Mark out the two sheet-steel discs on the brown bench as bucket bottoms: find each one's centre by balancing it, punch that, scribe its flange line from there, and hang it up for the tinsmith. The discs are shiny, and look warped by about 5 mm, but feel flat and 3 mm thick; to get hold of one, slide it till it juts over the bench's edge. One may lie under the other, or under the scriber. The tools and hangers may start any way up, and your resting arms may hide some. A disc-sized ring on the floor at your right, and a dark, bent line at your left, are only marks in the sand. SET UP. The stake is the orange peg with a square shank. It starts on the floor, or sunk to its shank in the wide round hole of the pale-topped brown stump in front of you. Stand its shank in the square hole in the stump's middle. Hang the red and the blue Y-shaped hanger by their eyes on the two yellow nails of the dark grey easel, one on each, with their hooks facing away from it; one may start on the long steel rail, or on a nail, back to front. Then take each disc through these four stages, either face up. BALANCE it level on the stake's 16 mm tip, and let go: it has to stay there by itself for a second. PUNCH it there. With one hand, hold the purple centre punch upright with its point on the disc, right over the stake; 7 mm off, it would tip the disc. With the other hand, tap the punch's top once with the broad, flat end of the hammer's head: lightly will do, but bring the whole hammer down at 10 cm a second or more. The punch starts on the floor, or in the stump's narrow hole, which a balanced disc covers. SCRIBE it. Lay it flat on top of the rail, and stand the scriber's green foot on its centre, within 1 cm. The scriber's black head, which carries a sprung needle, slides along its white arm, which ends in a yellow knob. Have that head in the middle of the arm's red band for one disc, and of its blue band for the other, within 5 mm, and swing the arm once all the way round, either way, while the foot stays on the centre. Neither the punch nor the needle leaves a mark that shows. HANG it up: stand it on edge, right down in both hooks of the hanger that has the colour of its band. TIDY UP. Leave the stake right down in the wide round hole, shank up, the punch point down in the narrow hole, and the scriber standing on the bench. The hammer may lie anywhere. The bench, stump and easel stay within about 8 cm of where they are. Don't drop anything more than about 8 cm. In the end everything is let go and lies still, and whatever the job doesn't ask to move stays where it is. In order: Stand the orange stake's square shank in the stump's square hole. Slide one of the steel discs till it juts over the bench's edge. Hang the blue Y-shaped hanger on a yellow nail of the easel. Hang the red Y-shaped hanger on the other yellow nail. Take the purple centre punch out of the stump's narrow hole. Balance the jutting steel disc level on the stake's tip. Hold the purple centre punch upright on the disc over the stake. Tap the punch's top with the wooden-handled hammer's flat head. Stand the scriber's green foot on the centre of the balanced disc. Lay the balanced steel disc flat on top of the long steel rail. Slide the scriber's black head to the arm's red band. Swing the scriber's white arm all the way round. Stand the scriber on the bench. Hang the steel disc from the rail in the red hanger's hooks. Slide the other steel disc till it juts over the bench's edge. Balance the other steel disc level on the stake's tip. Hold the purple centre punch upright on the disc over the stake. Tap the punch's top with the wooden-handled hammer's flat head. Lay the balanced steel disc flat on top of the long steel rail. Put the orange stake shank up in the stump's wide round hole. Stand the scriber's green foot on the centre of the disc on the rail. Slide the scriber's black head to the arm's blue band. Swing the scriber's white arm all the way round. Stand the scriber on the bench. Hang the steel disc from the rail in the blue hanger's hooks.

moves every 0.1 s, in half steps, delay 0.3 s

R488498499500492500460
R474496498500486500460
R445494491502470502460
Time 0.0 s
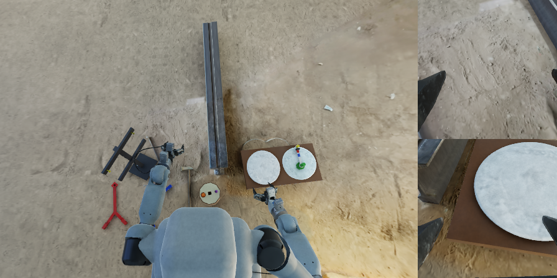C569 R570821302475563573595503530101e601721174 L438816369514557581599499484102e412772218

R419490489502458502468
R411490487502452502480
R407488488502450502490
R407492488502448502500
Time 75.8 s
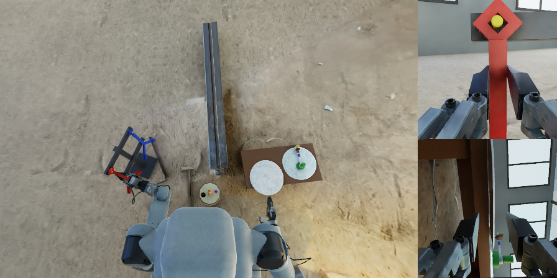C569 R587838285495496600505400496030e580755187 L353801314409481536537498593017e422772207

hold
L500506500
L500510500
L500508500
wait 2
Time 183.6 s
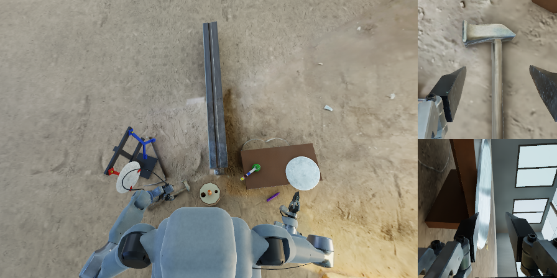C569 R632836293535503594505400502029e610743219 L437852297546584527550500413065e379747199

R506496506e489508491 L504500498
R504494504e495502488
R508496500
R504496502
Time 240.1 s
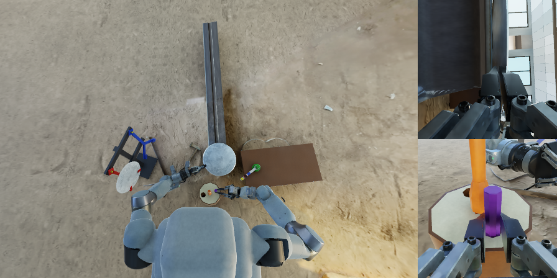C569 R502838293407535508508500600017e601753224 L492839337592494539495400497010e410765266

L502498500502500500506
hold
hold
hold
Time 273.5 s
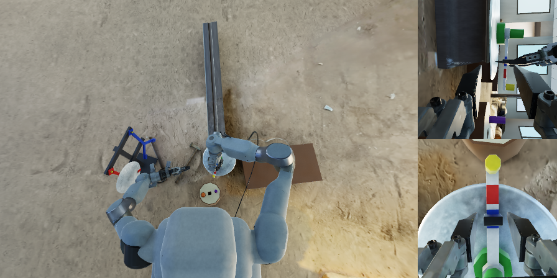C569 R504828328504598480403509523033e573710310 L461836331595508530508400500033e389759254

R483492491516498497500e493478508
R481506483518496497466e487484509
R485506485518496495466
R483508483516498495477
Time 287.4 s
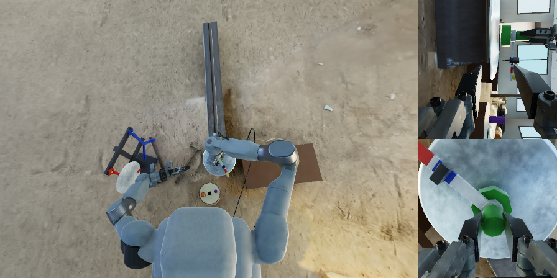C569 R509819344511599507407508535023e578703309 L461836331595508530508400500033e389759254

R625492484499518510490 L569510518
R627494484499520510490e609498409 L584508523
R627494484499520512490e600502400 L580510523
R625494484499522512490 L570508524
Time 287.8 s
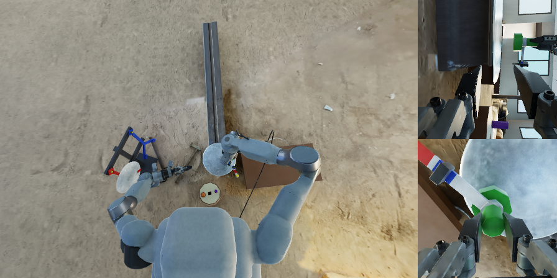C569 R531816342505600506412502547023e596698298 L469838333595508530508400501033e392760257

R625494486501520510490 L559506520
R606502489501518510490 L545504519
R588510493500514508490 L539500518
R546522497500508504490 L529500514e513498519
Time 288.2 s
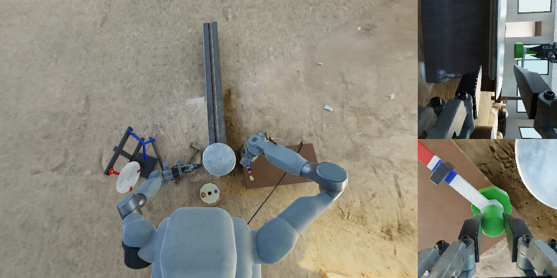C569 R554815339499600505418497558023e612697282 L482839337595508529508400501033e399763260

R520530499e502522492 L525500510e511496519
R500522500e498522500 L520504501
R498512502 L514502501
R498504504 L508500502500502500467
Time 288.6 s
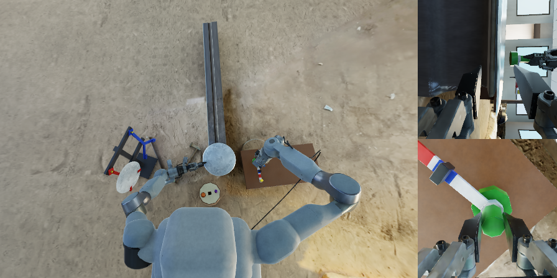C569 R569819338496600505423494564023e619697272 L489840340595507530508400500033e403764262

R498500504 L506500502500502500467
R498498502 L504498500500500500477
R498498504 L502502500500500502494
L502506498500500502494
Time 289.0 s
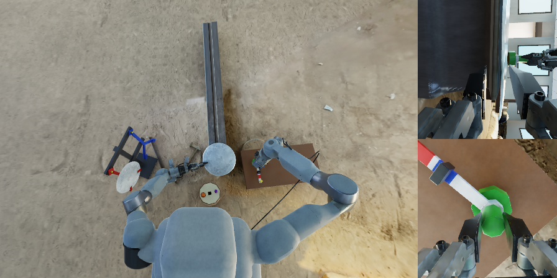C569 R569821338496600505424494564023e619699272 L490839340595507529507400500007e404763264

L500506498500500502494
L500506498
L500506498
L500506498
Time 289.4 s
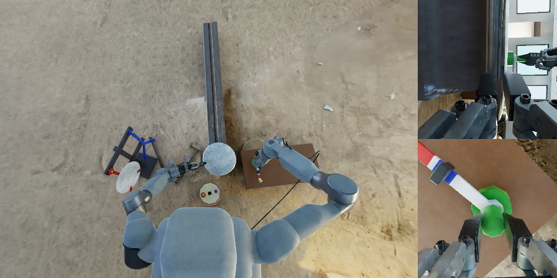C569 R569821338495600505424493564023e618699272 L491839341595507530507400500007e404763264

L500506498
L500506498
L500506498
L500506498
L500506498
R500504500 L500506498
R500508500 L500506498
R500510498 L500506498
R500512498 L500506498
R502512498 L500506498
R502512498 L500506498
R502512498 L500504498
R502512498 L500504498
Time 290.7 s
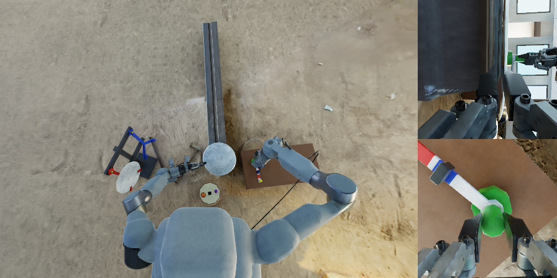C569 R568823339495600505423493564023e618700273 L491839341595507530507400500007e404763264

R502512498 L500506498
R502512498 L500506498
R500500500 L498506498
R500500500 L498504498
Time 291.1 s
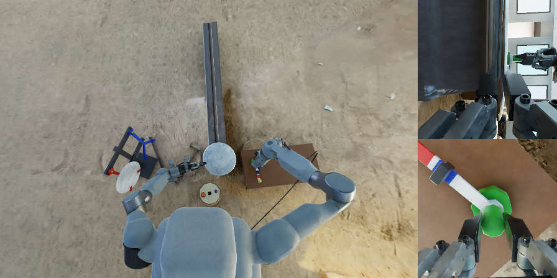C569 R568824339495600505423493564023e618701273 L491839341595507530507400500007e404763264

R500500498 L498504498
R502498498 L500504498
R502498496 L500504498
R502498496 L500504498
R502498498500500500525 L500492498
R500498498500500500525 L500480498
R500498498500500500522 L498446496
R500500496500500500508 L498418496
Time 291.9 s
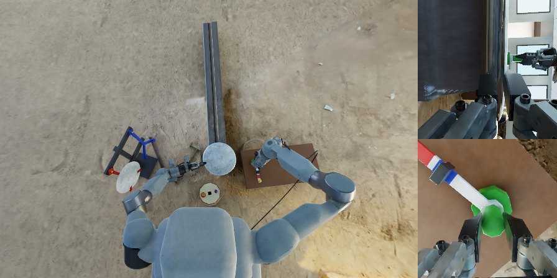C569 R568824339495600505423493564024e618701273 L491839341595507530508400500007e402763263

R502490498 L479398489506506508500
R502480498 L465390482511510515500e386424473
R502454498 L443376480520514525500e372394476
R502434498 L434376472524518535500
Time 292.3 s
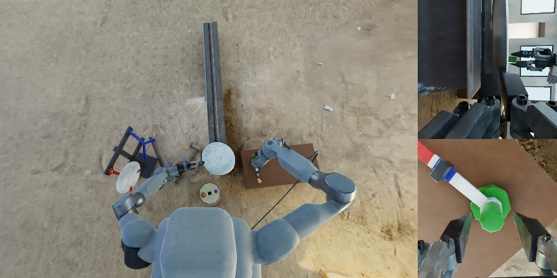C569 R568823339495600505423493564047e618700272 L488830339595514529515401500003e388755257

R512424499 L425388481524514537498
R520424495 L424400495524508537498
R524434493 L421424513526498536498
R518446493 L418440527528492536498
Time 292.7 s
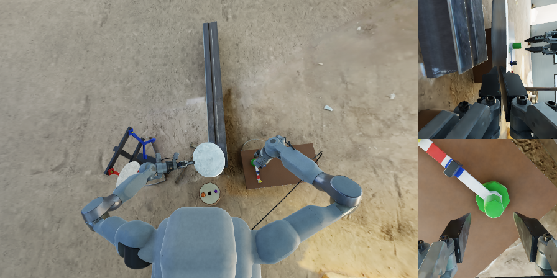C569 R570812338495600505424493564047e621696268 L470813335590536524540409486003e366736251

R512464495 L418456537526486536498
R508476498e507504484 L414466541526482536498
R502490498e503508492 L415470543526482536498
L414472541524484537498
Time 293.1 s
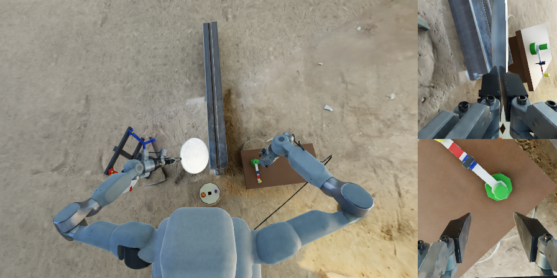C569 R574802336495600505424493564047e624693262 L452805340576554535563426476003e356719244

R500502496 L415472543526484536498
L413472545526482536498
L414482537522486537498
L416488529520492537498
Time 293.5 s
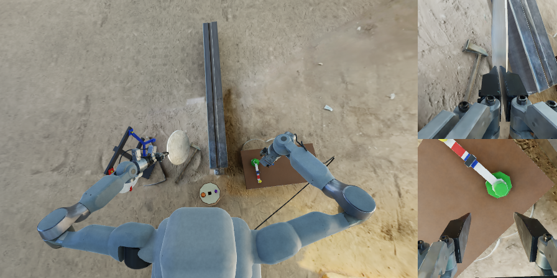C569 R575800336495600506424493564047e624693261 L427802351548566558587457476003e351707239

L410508510514504539498
L407528490507514542498
L407540480500518536498
L413540481498518530498
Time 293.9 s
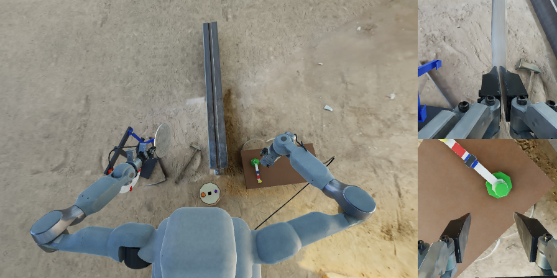C569 R575800336495600506424493564047e624693260 L409801357527567569596484478003e350702237

L432526494497510518498
L450512507498502506498
L473500512
L485494513
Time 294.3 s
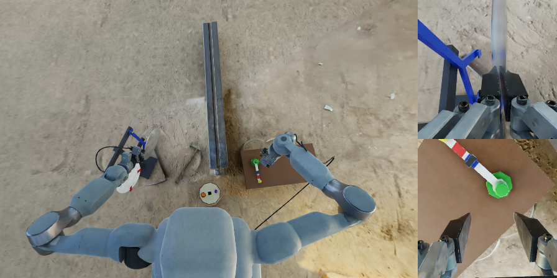C569 R575800336495600506424493564047e624693260 L389809354516572567594509467003e350699235

L501492510
L509492509
L510490507
L510490507
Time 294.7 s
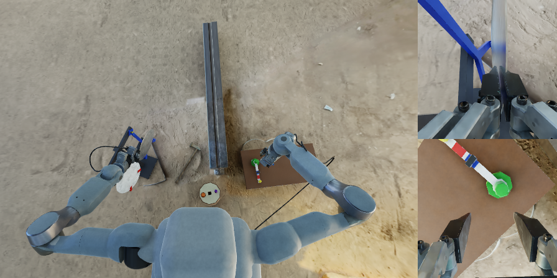C569 R575800336495600506424493564047e624693260 L384810354515573567594510467003e350699235

L510490507
L510490507
L508492505
L506494502
L504496502
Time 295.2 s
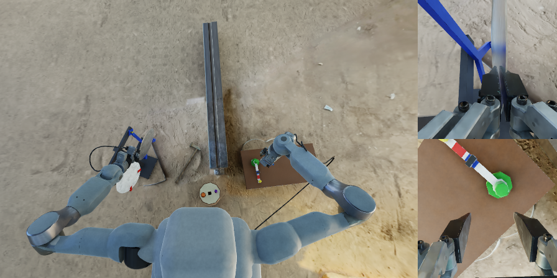C569 R575800336495600506424493564047e624693260 L384810355516573567594510467003e350699236

hold
hold
hold
hold
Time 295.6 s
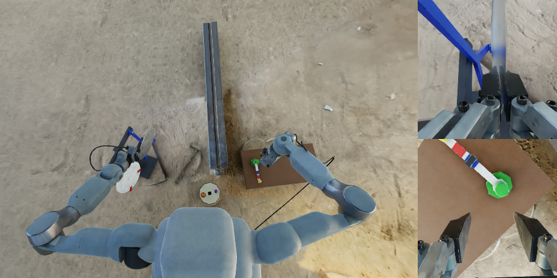C569 R575800336495600506424493564047e624693260 L385809355517572567594509467003e350699236

L494502500
L490502503
L484504505
L484502507
L485502509
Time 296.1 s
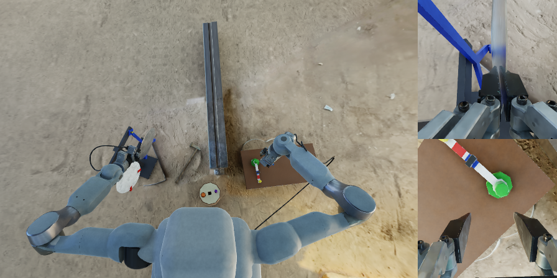C569 R575800336495600506424493564047e624693260 L384809355517572567594509466003e350699236

L487502509502502502498
L486506507
L488510505
L492508502
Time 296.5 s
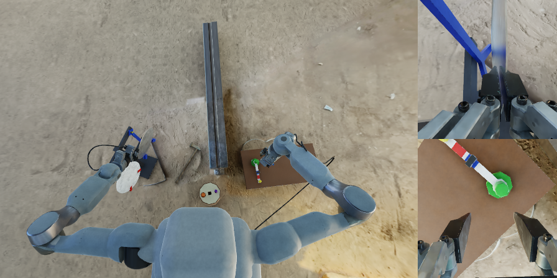C569 R575800336495600506424493564047e624693260 L382810357517572567594510466003e350700236

L494510500500500498498
L494514500
L496518498
L496520496498500498498
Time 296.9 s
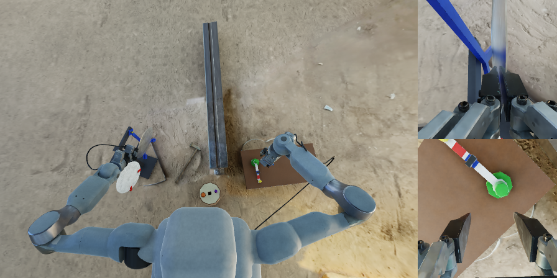C569 R575800336495600506424493564047e624693260 L380811358518572567593509466003e350701236

L496522496
L494520496
L496520494498498498498
L496522494
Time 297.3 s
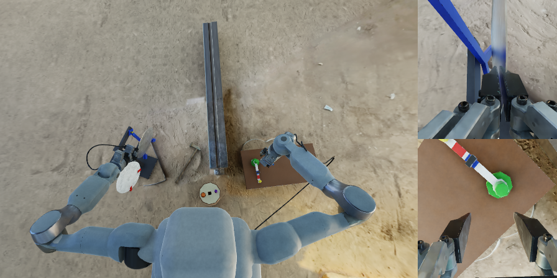C569 R575800336495600506424493564047e624693260 L380813358519571567594508465003e350703237

L496522494
L496522494498500498498
L496520494
L496520494
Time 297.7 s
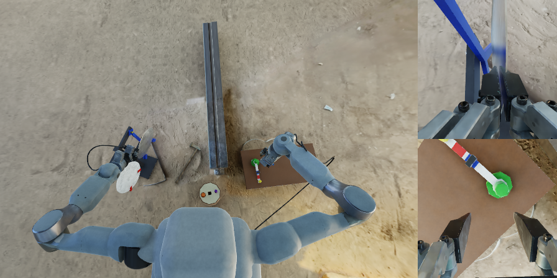C569 R575800336495600506424493564047e624693260 L380815358519572567594507466003e351704238

L498522494498500498498
L498522496
L496520496
L498518494498500498498
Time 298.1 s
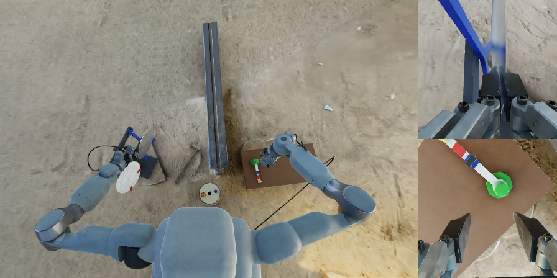C569 R575800336495600506424493564047e624693260 L380818358520572567594505466003e351706238

L498518494
L498520494
L500518494498500498498
L500518494
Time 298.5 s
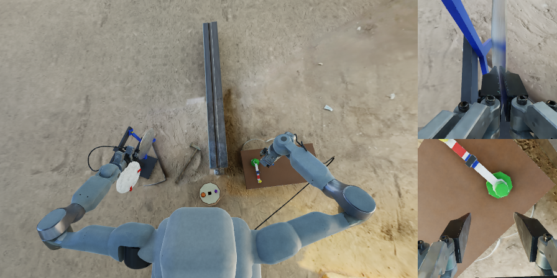C569 R575800336495600506424493564047e624693260 L380820358521572567594504466003e352708239

L500520494
L500522494
L500500500500500500498
L500500500
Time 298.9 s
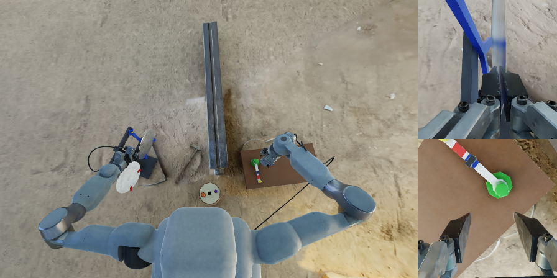C569 R575800336495600506424493564047e624693260 L379822359522571567594503466003e352709239

L500504498
hold
hold
L500504498
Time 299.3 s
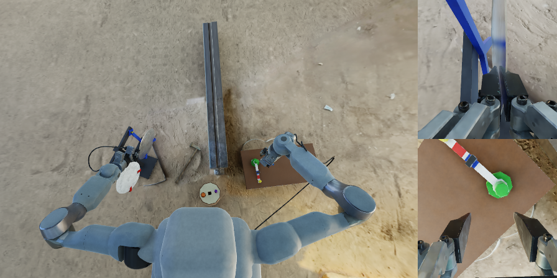C569 R575800336495600506424493564047e624693260 L379822359522571567594503466003e352710240

L500504498500500500514
L500504498500500500513
L500504498500500500510
L500504496
L500502496
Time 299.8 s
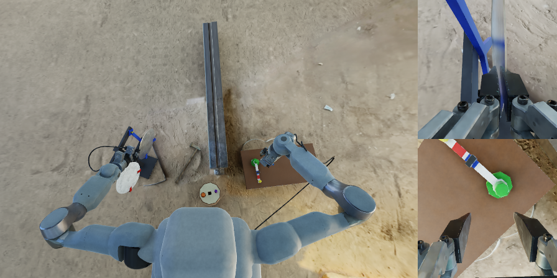C569 R575800336495600506424493564047e624693260 L379822360522571567594503466012e352710240

hold
hold
hold
hold
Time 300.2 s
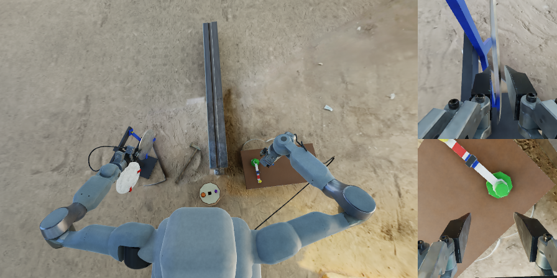C569 R575800336495600506424493564047e624693260 L379822360522571567594503466014e352710240

L496500498500498502500
L492498500500494506500
L484496499503488512500
L482494497503484516500
L483488489503486514500
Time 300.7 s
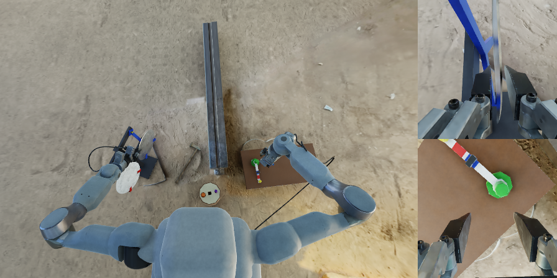C569 R575800336495600506424493564047e624693260 L378822359519571568595505468014e352709239

L489480483503488512500
L498468466500492508500
L515458453
L537458450
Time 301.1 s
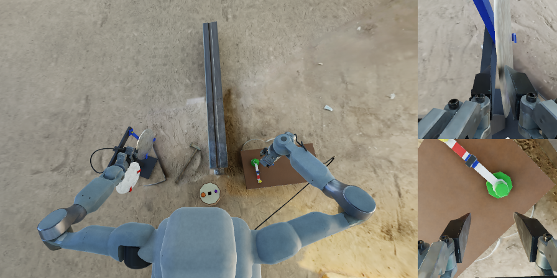C569 R575800336495600506424493564047e624693260 L373819358503570571596517479014e351706237

L555464450
L569470452
L563468452
L550472461500502498531
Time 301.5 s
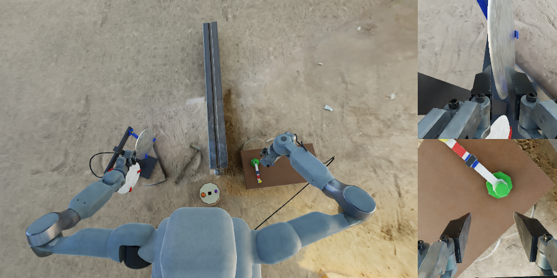C569 R575800336495600506424493564047e624693260 L376812350501570571596518481014e350697234

L542478467500502498531
L527486478500500500522
L519492485500500500506
L510496493
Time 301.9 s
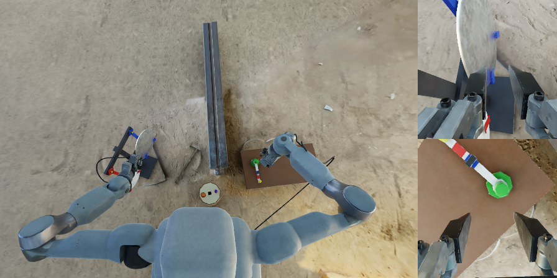C569 R575800336495600506424493564047e624693260 L387806341502570571596517480039e349691232

L504498498
L500500500
hold
hold
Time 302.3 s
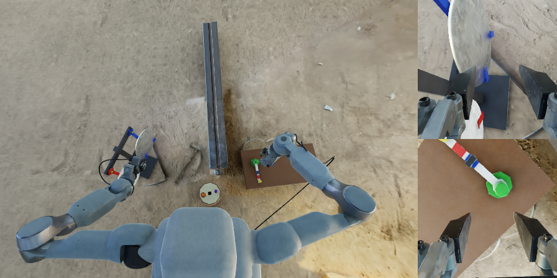C569 R575800336495600506424493564047e624693260 L389805340502570571596517480044e349689232

hold
hold
hold
hold
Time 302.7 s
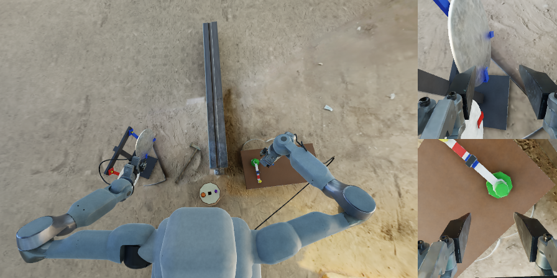C569 R575800336495600506424493564047e624693260 L389805340502570571596517480044e349689232

hold
hold
hold
hold
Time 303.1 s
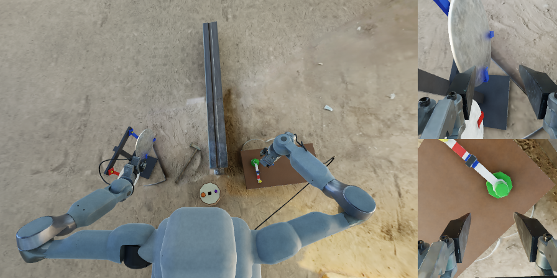C569 R575800336495600506424493564047e624693260 L389805340502570571596517480044e349689232

hold
hold
hold
hold
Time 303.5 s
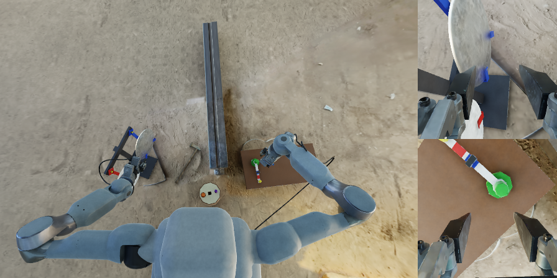C569 R575800336495600506424493564047e624693260 L389805340502570571596517480044e349689232

done
